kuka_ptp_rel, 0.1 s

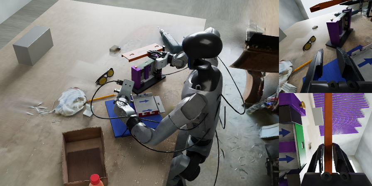R joints -35 -99 68 -37 19 28 -52, 318 -260 191, 100 -2 -1, 1 -10 100, 16. L joints -48 42 -39 8 -33 2 -41, 340 -21 138, 28 -94 -22, -94 -22 -26, 24. Camera -112 938 1047, 28 -70 -66, -93 -38 0

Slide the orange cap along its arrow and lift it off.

R: PTP_REL {A1 -1.63, A2 -1.04, A3 -2.17, A4 0.89, A5 8.39, A6 0.14, A7 2.90}
R: GRIP(0.0)
L: GRIP(24.0)
